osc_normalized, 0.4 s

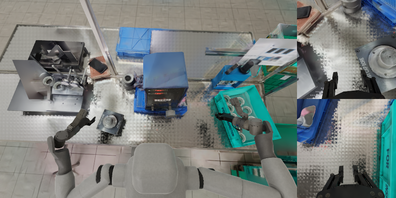R 366 -428 158, 48 35 -81, 34 -92 -19, 20. L 329 427 174, 69 -26 -68, -49 -85 -18, 51. Camera 77 26 1145, 37 2 -93, 3 -100 -1

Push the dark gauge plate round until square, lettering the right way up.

[-0.074, 0.617, -0.113, 0.091, 0.014, 0.307, 0.59, -0.013, 0.013, -0.066, 0.149, 0.110, -0.078, -0.01]
